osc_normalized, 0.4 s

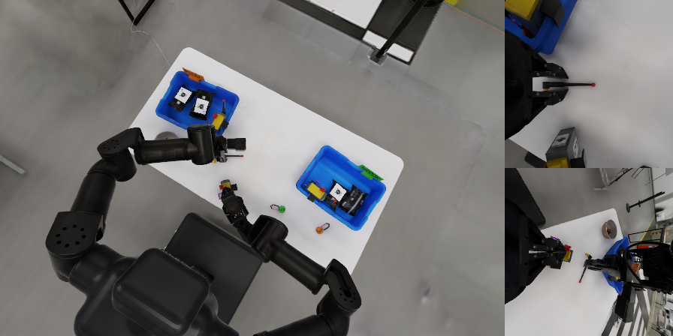R 312 61 92, 36 62 -70, 87 -50 -1, 0. L 445 167 14, 6 -9 -99, -85 -52 0, 26. Camera 292 -82 1152, 15 9 -98, 52 -85 0

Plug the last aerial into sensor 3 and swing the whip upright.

[0.000, 0.000, 0.000, 0.000, 0.000, 0.000, 1.00, 0.008, -0.006, 0.018, 0.001, -0.003, -0.003, 1.00]
